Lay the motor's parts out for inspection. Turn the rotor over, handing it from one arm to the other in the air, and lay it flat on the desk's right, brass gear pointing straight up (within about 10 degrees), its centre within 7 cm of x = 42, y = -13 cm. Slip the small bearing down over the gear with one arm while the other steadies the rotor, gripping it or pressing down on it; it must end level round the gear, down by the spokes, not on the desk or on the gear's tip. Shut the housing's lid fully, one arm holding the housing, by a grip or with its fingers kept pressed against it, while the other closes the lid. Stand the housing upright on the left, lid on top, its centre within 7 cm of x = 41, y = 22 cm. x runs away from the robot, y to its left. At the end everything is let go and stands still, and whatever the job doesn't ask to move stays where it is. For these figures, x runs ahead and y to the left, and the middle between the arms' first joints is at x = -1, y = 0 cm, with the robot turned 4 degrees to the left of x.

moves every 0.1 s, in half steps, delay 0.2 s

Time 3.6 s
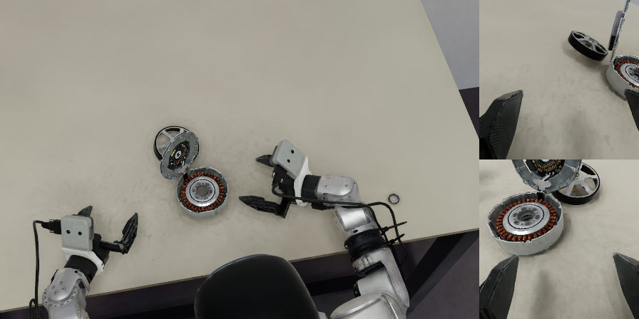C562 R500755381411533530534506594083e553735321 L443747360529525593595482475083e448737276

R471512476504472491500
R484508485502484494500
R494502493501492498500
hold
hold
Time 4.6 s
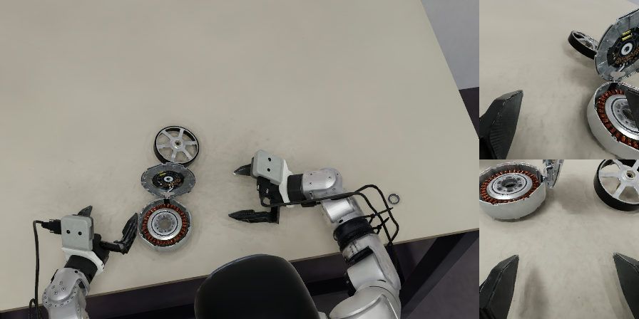C562 R493758375408539510511501599083e549732326 L443747360529525593595482475083e448737275

R490486503500500500491 L511500483499506504500
R481472504499500502491 L522500464498512510500
R471452504499498502478 L546510442497524520500
R464440505500498504482 L560520433494532526500
R459432506500498504478 L561536446496532526500
R459432506499500504486 L556544466499530525500
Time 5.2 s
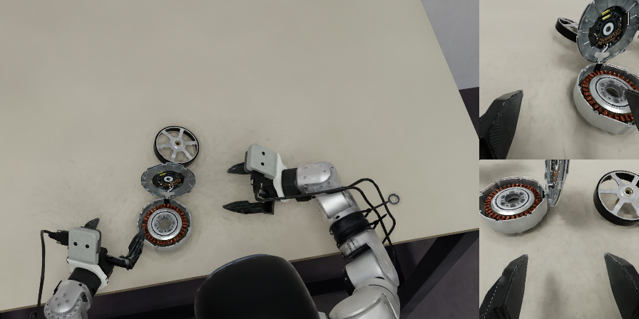C562 R489751376408538508509501600059e548731328 L449750351536532588593489466083e448737270

R465444502497500503490 L535538488500522517500
R474456501 L519532496498514512500
R485476501 L504518500498506506500
R493488502 L500508500
R497496501
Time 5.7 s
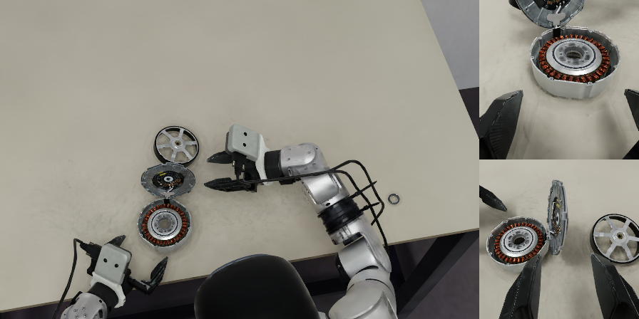C562 R482740377407536507508501600043e546729332 L456757348545537582588498452083e448736265

hold
hold
hold
L506504511
L513508518
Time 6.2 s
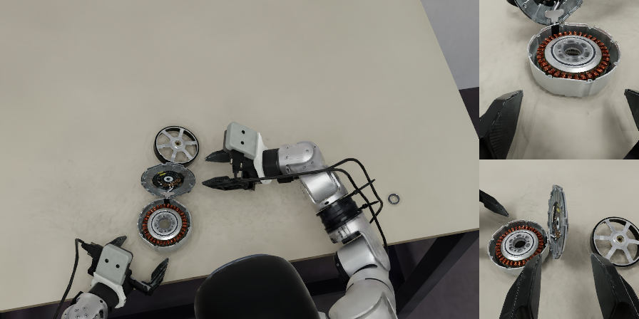C562 R482739377407536507508502600043e545728332 L456757348545537581588499452083e448736266

L513508518
L511508515
L511506515
L511506515
L510506514
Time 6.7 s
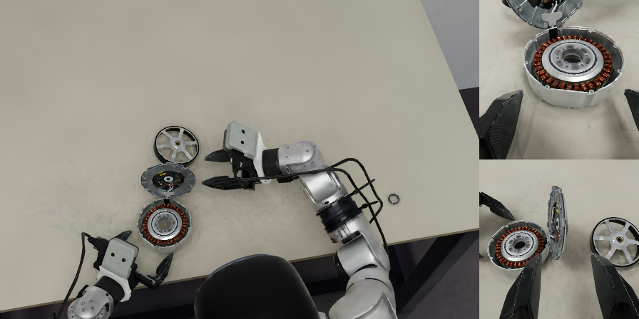C562 R481739377407536507509502600043e545728332 L458758351545537581587500451083e449737268

L508506512
L506506511
L508504512
L505502508
L502502505
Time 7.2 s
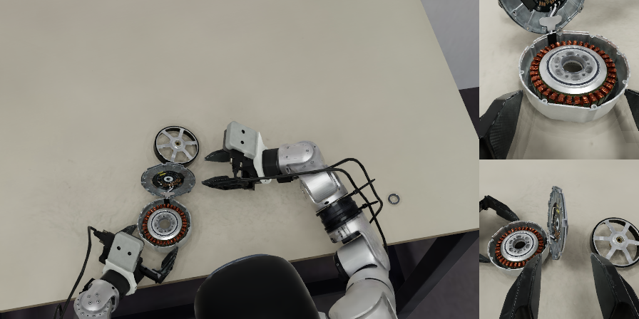C562 R481739377407536507509502600043e545728332 L460759354545537581587500451083e450737271

L503502503498500499495
L502502501498498499495
L502502501498498499495
L502502501500498500505
hold
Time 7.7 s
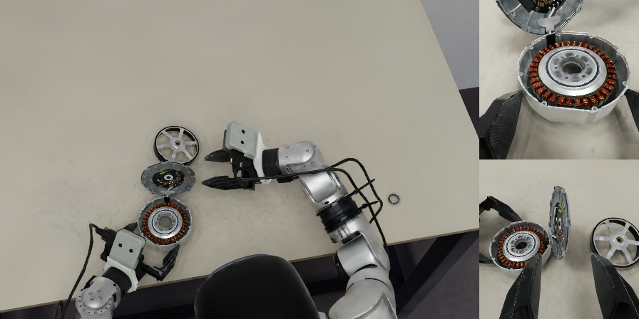C562 R481739377407536507509502600043e545728332 L461759355545537581587500451083e450738272

L503502499500500500490
hold
hold
hold
hold
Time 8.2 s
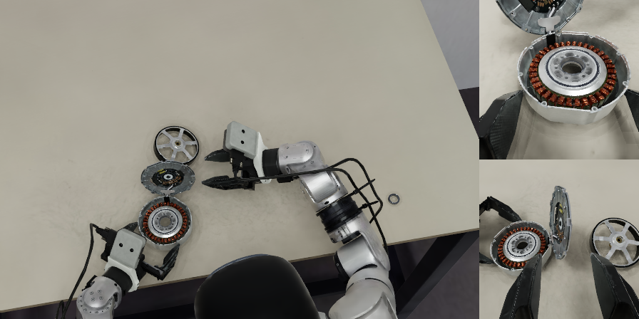C562 R481739377407536508509502600043e545728332 L461759355545537581588500452083e450738272

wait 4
R486504503502498501500
R474508507
R464514505503496499495
R461520502503496497495
R471516487510494495486
R485510473519492495488
R495506464530488494488
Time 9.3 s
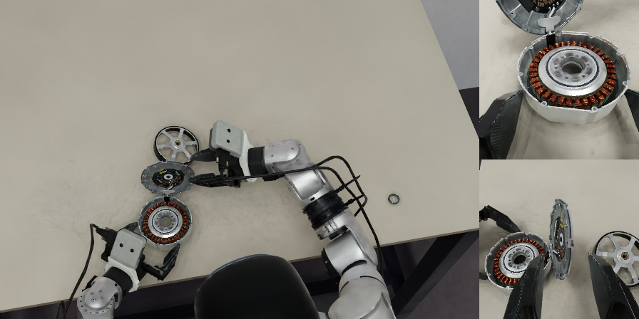C562 R474740377406534506506501600036e541728333 L461759355545537582588500452082e450738272

R497504463538486495493
R496508464543484495495
R496508464545482496500
R496512466545482496500
R498514467545482496500
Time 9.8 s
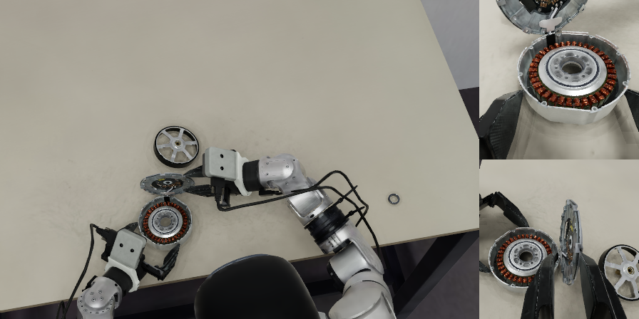C562 R473740371406535506498477597021e543731330 L461759355545537582588500452082e450738272

R497516469545484496500
R497518469545484496500
R497522469543484495500
R497524469543482495500
R498526471543482495500
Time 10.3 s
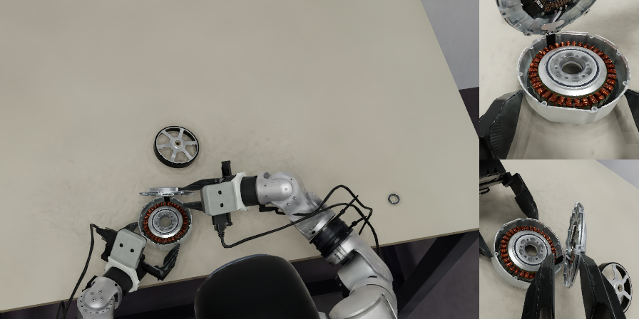C562 R472742364406535506486447584021e546733327 L461759355545537582588500452082e450738272

R497528473543482495500
R499532476538484495500
R499536476536486495500
R502536477527490495500
R504536478521492495500
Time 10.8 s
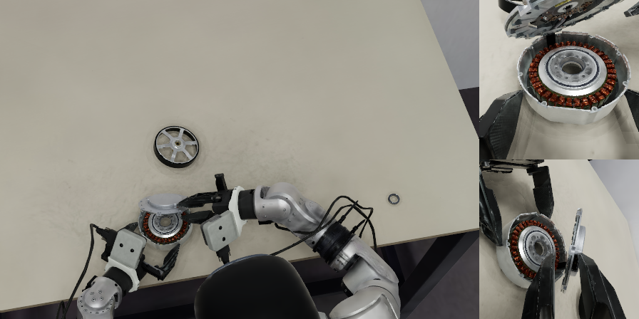C562 R471745359406534506476424560021e548733326 L461759355544537582588500452082e450738272

R513530483510496497500
R520524486505498498500
R527516487
R527508487
R526502488
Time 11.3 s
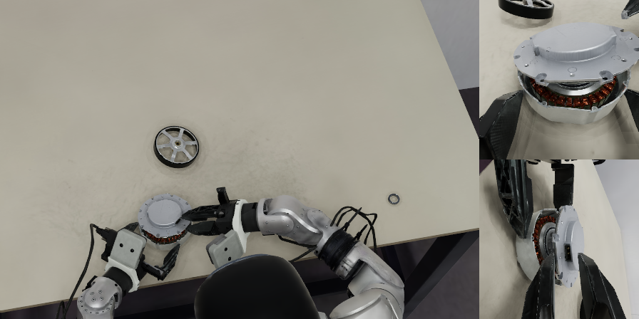C562 R473750356407535506473418549021e551734324 L461759355544537582588500452082e450738272

R520502493
R518502492
R518502492
R518502492
R518500492
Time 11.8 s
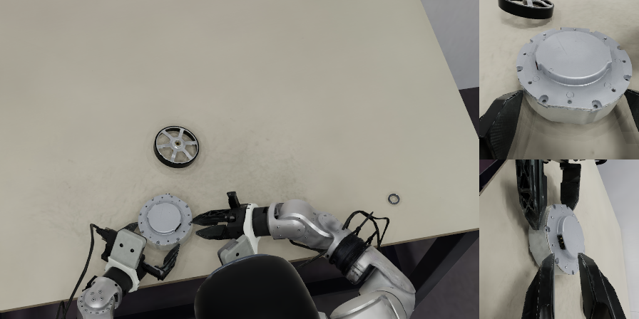C562 R477750354407535506472417548021e554733322 L461759355544537582588500452082e450738272

R513502494
R508504495
R506506496
R505506498
R505506498
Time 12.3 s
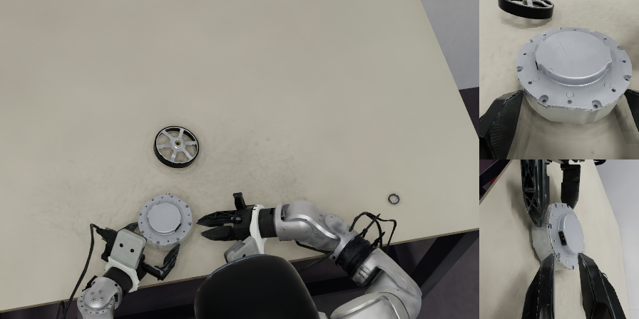C562 R480749354406535507473417548021e556733321 L461759355545537582588500452082e450738272

R505508498
R505506498
R503504499
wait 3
R503502510491506501500 L500500500500500500506
R505502519483514504500
R511504538469530509500 L500500500500500500514
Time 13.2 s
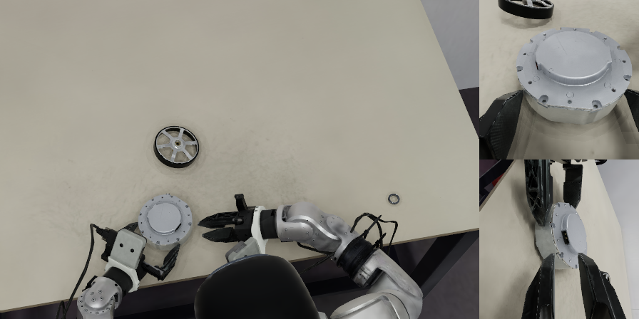C562 R480750353407535506472418550021e557733320 L461759355545537582588500452082e450738272

R512506552459540512500
R515506561450546513500 L495494492
R514506565447548514500 L489482489
R509508566447550514519 L488458474507496509500
R503510565447548514519 L491434467511492517500
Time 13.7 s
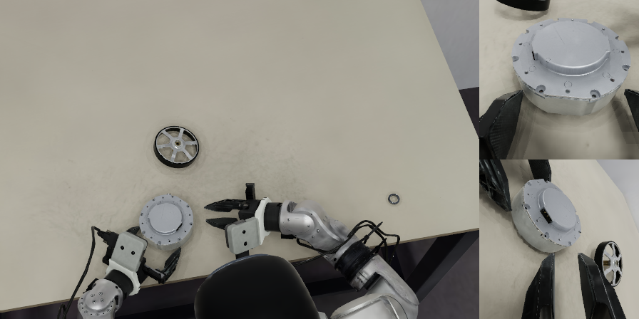C562 R482751363407531521494433574021e555735318 L461761353545539580587498451083e450738271

R499510564450548513532 L513418483514486531500
R495506564452548514523 L534412507518482541500
R492510561451546511528 L544442541518480548500
R488510560451546511519 L545470562516480547500
R482512557449548510515 L527498559512484535500
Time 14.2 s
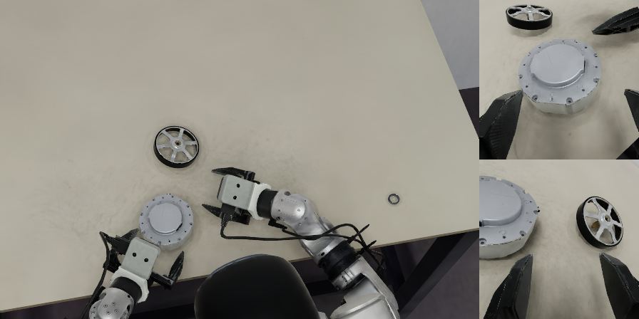C562 R482753377415533541531468590063e547738319 L464749349531542585589517459083e450737266

R475514555448548512507 L511512543507488526500
R472514551449548510500 L500512523503492514500
R471516547449546510500 L501496515505496508500
R476514534461536507500 L497490507505498504500
R483514523471526504500 L497488507506500502500
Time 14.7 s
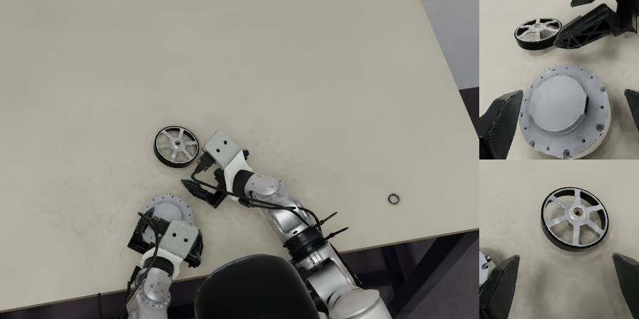C562 R477754389428542555563507577082e533736324 L470750358515543589587537467083e453739276

R491508514485512499500 L496486509506500502500
R493498506494504498500 L496486509506500500500
R493494502 L497488507
R491490501 L497492503
R489488500505496498500 L499496502
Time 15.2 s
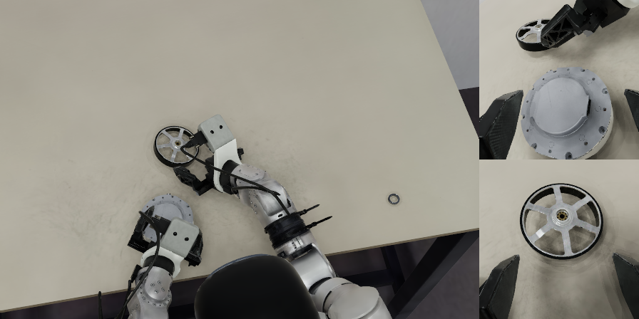C562 R475758393436551557574522563082e525732327 L469749358515542589587538468083e453739276

R489488500505496498500
R490492498505496498500
R494494500
R497496501
R497496501
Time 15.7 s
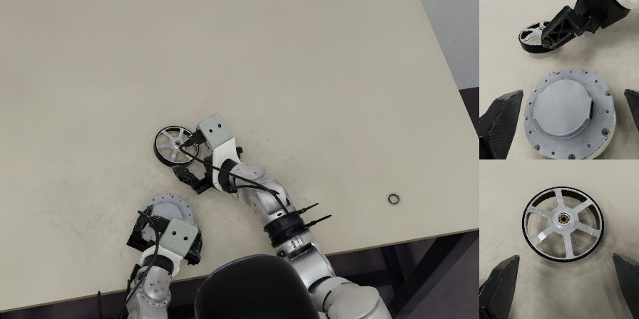C562 R475757393436551557574521564082e525732327 L469749359514541590587538468083e453739276

hold
hold
R493504508 L502508507
R486510514499502502500 L505516515
R480520520 L505528526
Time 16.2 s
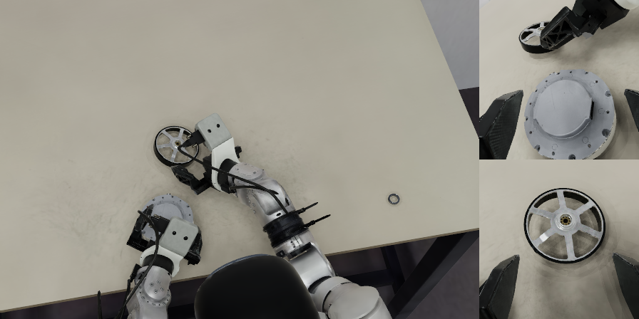C562 R474756393436550558574520564082e525731328 L469749359514541590587538468083e453739277

R478526524 L507536533
R484524524 L487532534499498502500
R488522515 L467526530
R496516505 L434516533498494499500
R500516500 L407510535498490499500
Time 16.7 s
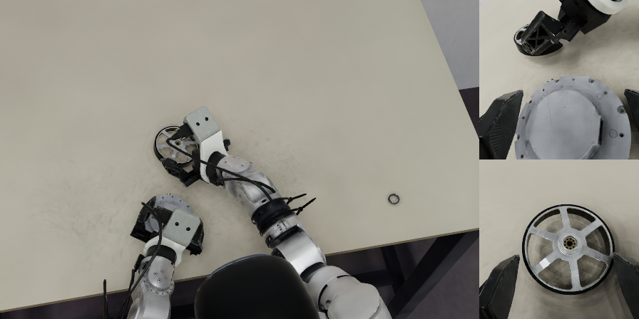C562 R469758398436549558574520565082e521726332 L469753365514540590587539469083e454739280

R502514494496502499492 L386508536496488499500
R502514494494502498492 L380506533497488497500
R511514487494502498492 L381504532499488497500
R522516481494500498495 L384506529499486497500
R536514467 L409506521499490497500
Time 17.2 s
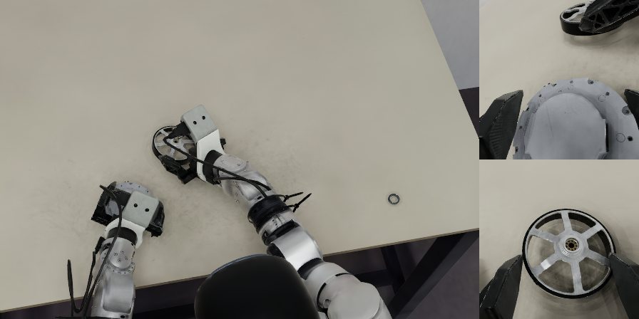C562 R468758399435548559574520565075e520725332 L449754374508541591588540474083e449735286

R547516456495500496500 L430504514499492497500
R555512446495500496500 L460502504
R556510442495500496500 L477500500
R553502445 L487498499
R544484453 L489496500
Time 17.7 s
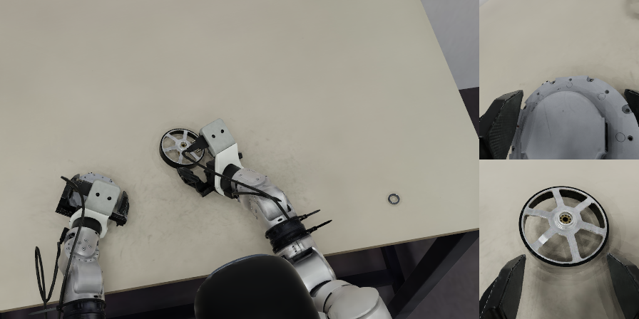C562 R477761391437550559575521563071e527734325 L434755377504541591589539478083e445730291

R532488461 L489496500
R520490469 L494496500
R509494482 L496496500
R504500489 L496496500
R500502494
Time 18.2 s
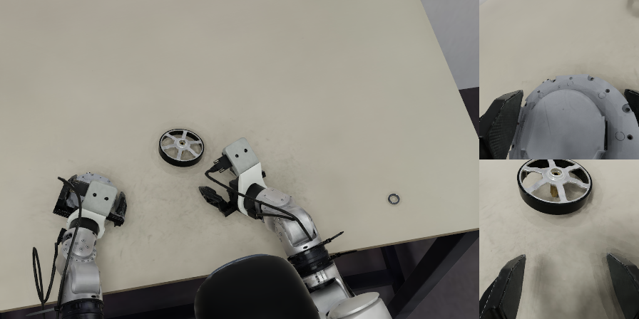C562 R486760383437550560575519563071e534740317 L433755377503541591590539479083e445730291

R500504494
R500504494
R500504496
R500504496
R499504497
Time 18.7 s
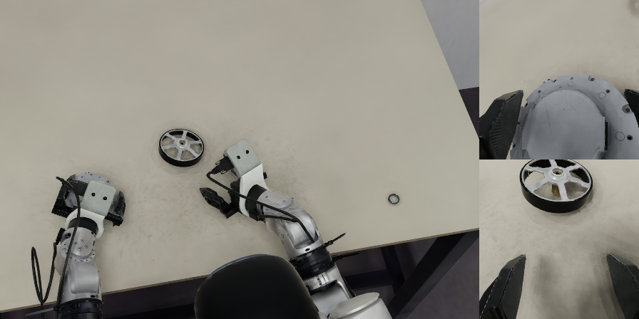C562 R487759383437550559575520563071e534741316 L433755377503541591590539479083e445730291

hold
hold
hold
R494484517497502490500 L505492493
R490468532493504480500 L508484484
R483460562486506463500 L513474471
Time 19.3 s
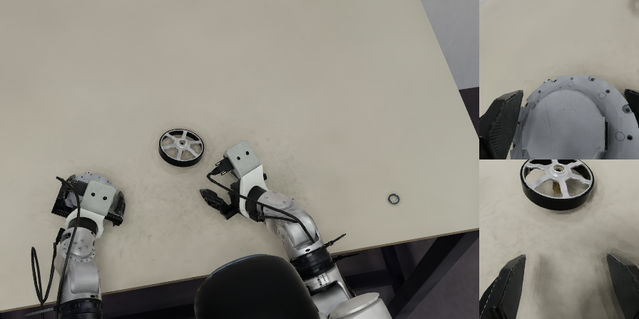C562 R486759383437551559575520563071e533739318 L433755377503541591590539479083e444730291

R482466581481510450500 L515466461
R490490576481512450500 L513468466
R501516558482512459500 L511476476
R511526532488510476500 L507490488
R511514517495506490500 L503500493
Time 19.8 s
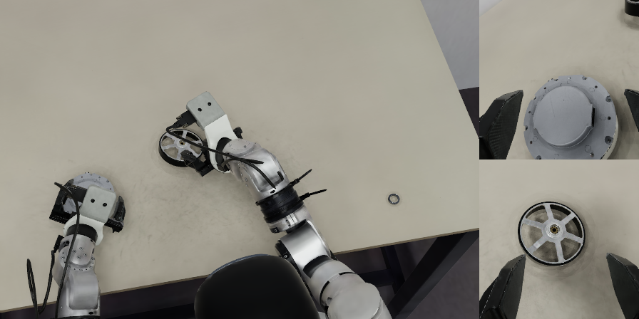C562 R479749396453569555579505562071e522723335 L434748371503540591589540480083e443731285

R510502508 L500506494
R503492508 L500508494
R503490508 L500508496
R503490508 L500510496
R502492507 L500508496
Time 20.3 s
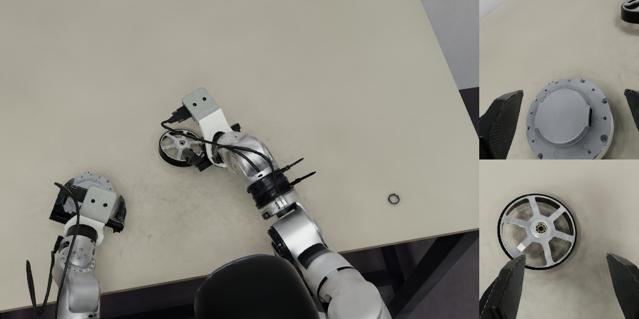C562 R480752398460575552580502559071e519717338 L435746371503540592590540480083e442731284

R500492504 L499506497
R500496504
R501496503
hold
hold
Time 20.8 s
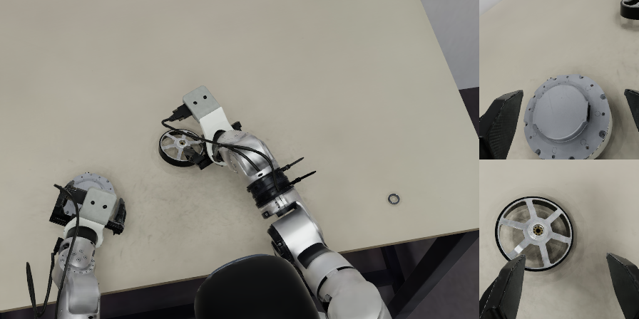C562 R480752399460575554581501559071e519717338 L435747370503541591590539480083e442731284

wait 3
R501510503
R502518507500502500500
R502528507
R500532506502504501500
R498530499500502500500
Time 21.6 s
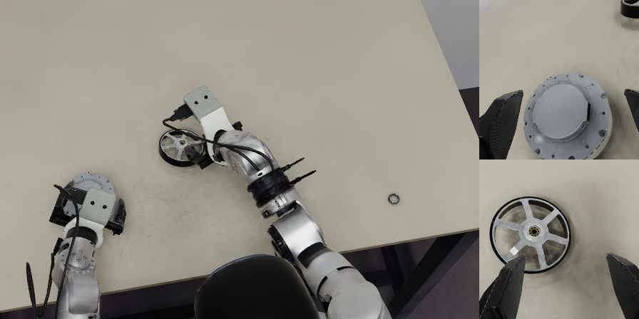C562 R481753400461574554581501558071e519716338 L435747370503541591590539480083e442731284

R498532493496502499500
R501534487493500495500
R499534485491500495500
R501526481493500495500
R503520480495500496500
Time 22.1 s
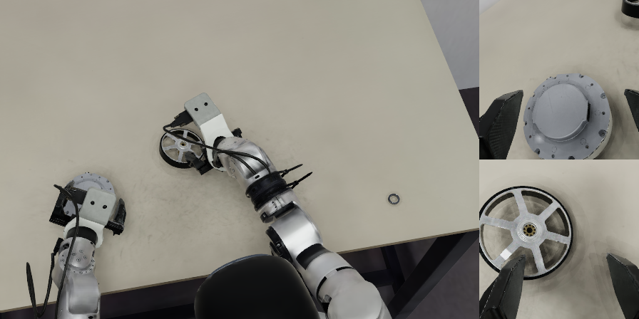C562 R481759399462576553582501557071e519717337 L435747370503541591590539480083e442731284

R514512469497498497500
R521508461497496497500
R516502470499494497500
R516504470497494497500
R516506470496494499500
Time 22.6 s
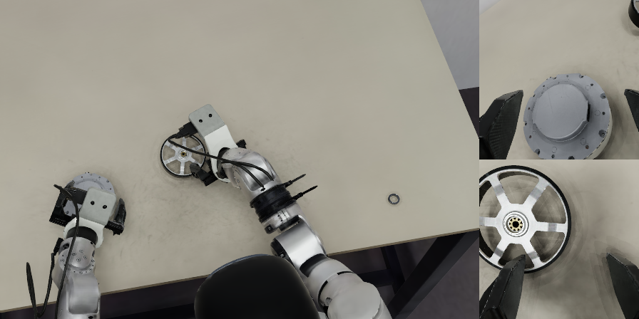C562 R483761395463577552582501557071e521723334 L435747370503541591590539480083e442731284

R514506469
R511508470
R509508476
R509508478496496499500
R509510478
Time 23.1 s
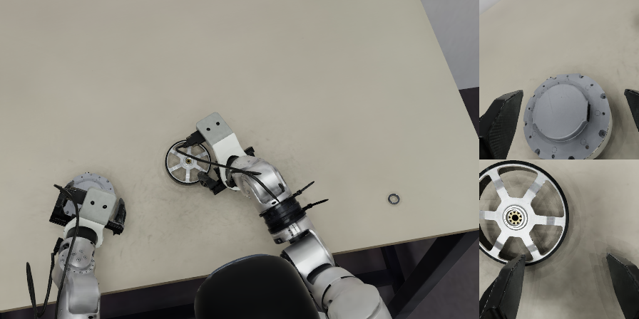C562 R487761390463577551581500559071e524728332 L435747370503541591590539480083e442731284

R509510478
R507512477496496499500
R505512481
R501512485
R501514487494498500500
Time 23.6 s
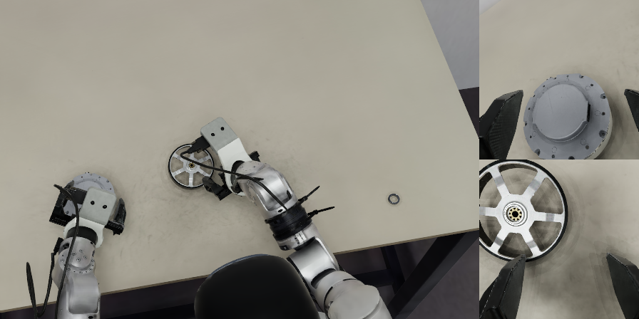C562 R489760388463577551580499560071e526730330 L435747370503541591590539480083e442731284

R500514489
R498514489
R498514489
R500512489
R500512489
R501512492
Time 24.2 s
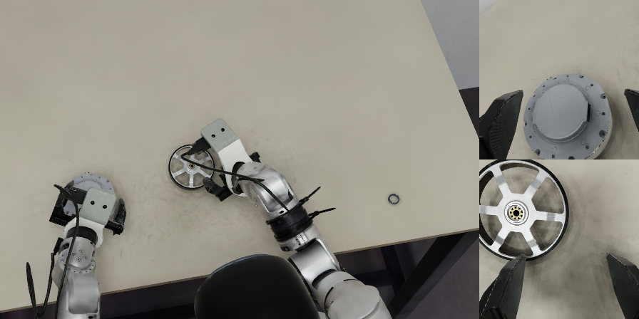C562 R489760387462577551580499560071e527730330 L435747370503541591590539480083e442731284

R501510492
R500510494
R504508495
R504508495
R502508494
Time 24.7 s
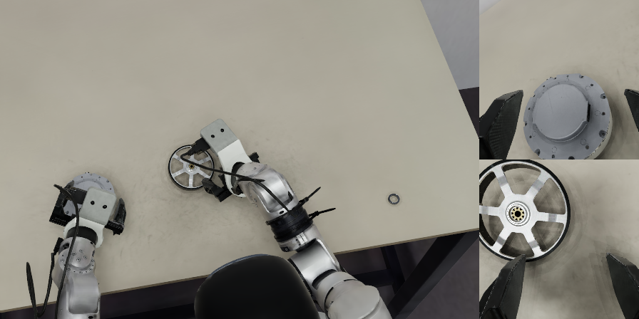C562 R488760387461577551579500561071e527730330 L435747370503541591590539480083e442731284

R502508494
R504506495
R506506496
R504506495
R503506497
R503506497
R503506497
R503506497
R503498497
R504490495
R503476499501496498495
R498462506504492500495
R485454522510484502482
R470440538519476505484
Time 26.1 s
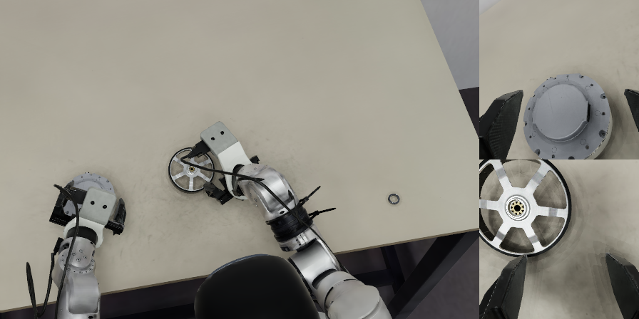C562 R490761385463581546579501562068e527730331 L435747370503541591590539480083e442731284

R466450543520472503471
R465456542520468503478
R461458545521466506477
R461458545521466506487
R463460541521470506491
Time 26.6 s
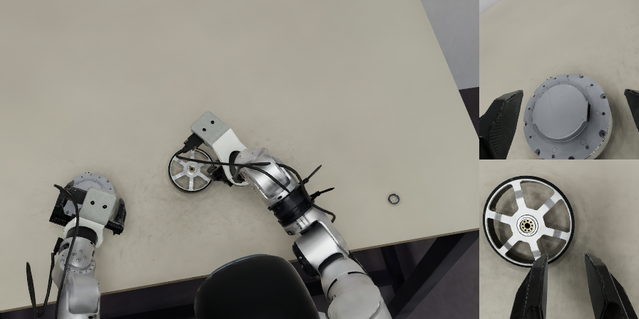C562 R486756389456579543566496575029e529724336 L435747370503541591590539480083e442731284

R468460539519474505500
R478464530517484506500
R486466525515492506500
R490464520513496505500
R493466519511498504500
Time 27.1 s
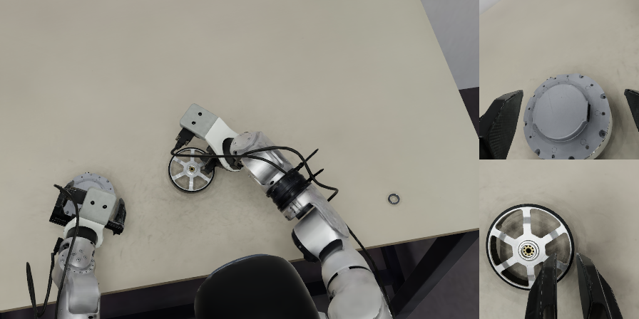C562 R481755393448576538552493585017e529718340 L435747370503541591590539480083e442731284

R492464521513498505500
R492462521513498505500
R492470516510498506500
R494480510507500505500
R498488506
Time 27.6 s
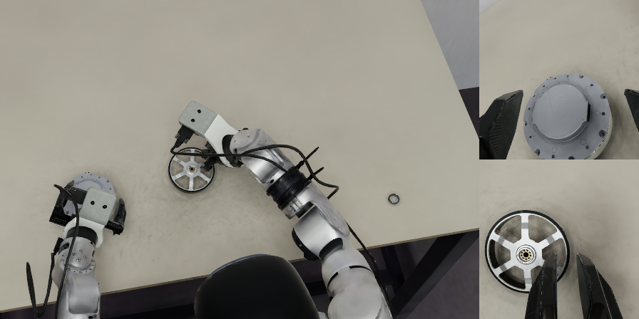C562 R480752395447575540551490586017e529717340 L435747370503541591590539480083e442731284

R499494504
hold
hold
hold
hold
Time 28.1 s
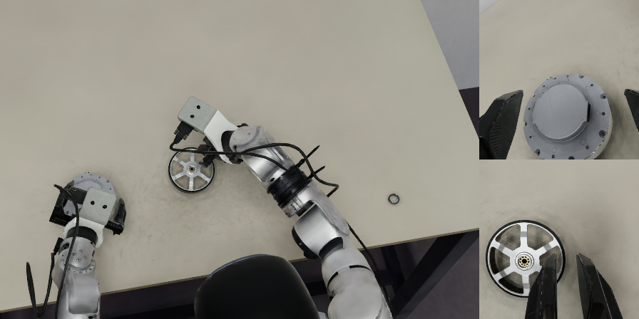C562 R479750396445573541551489586017e529717340 L435747370503541591590539480083e442731284

hold
R498510499
R497518501
R497524503501500498500
R499528504
R499526504
R499518504
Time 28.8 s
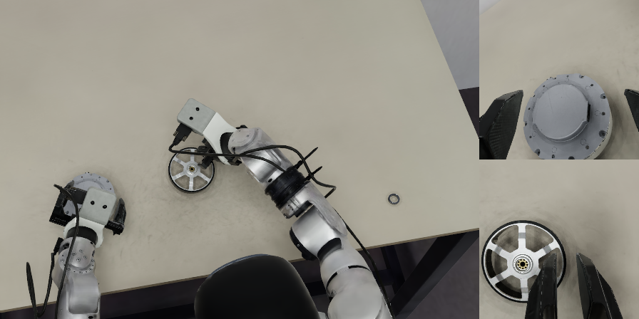C562 R479753396446573542551489585017e528717340 L435747370503541591590539480083e442731284

R497514503
R497514503
R497514503
R497512503
R497508501
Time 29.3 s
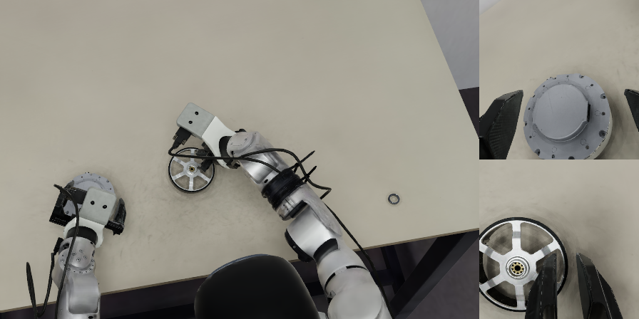C562 R478757397446573542551489585017e526717340 L435747370503541591590539480083e442731284

R497504501503500499491
R498502499503500499491
hold
hold
R501504498
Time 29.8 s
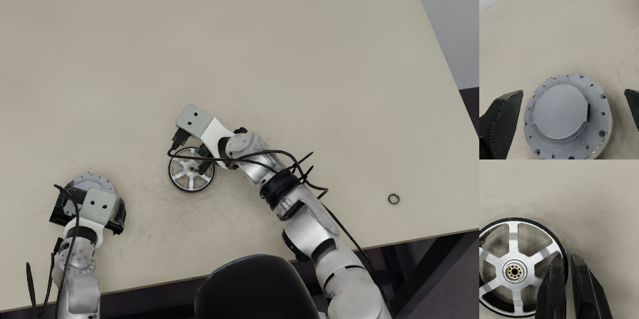C562 R478758398446573543551488585007e525717339 L435747370503541591590539480083e442731284

R501504498
R501504498498498499494
R501504498498498499494
hold
hold
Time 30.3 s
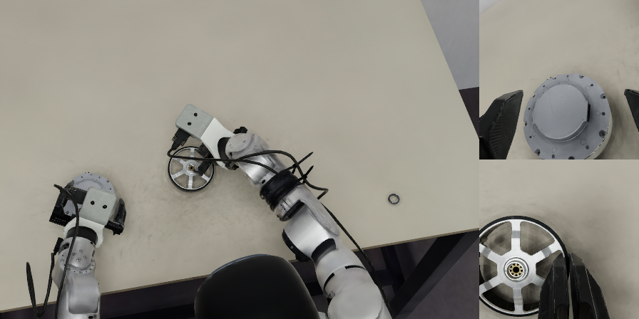C562 R478758398446573543551488585004e525717339 L435747370503541591590539480083e442731284

hold
hold
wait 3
R503486499 L509496499499502487500
R501472498 L515490499497504475500
R498446493505496515497 L529478498493510452488
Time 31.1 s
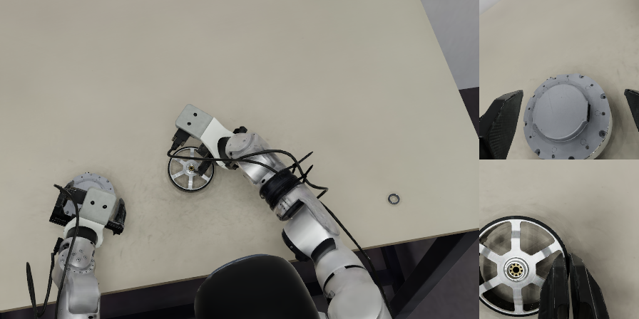C562 R478758398446573542550488585004e526717339 L435747370503541591590538479083e442731284

R494428487511492528497 L537468497490514436488
R490412477517486551497 L545464496490516425482
R482402468522480566497 L546468492488516420487
R484396464526476578497 L548468493486516418478
R487388467531476582497 L548466493486518418484
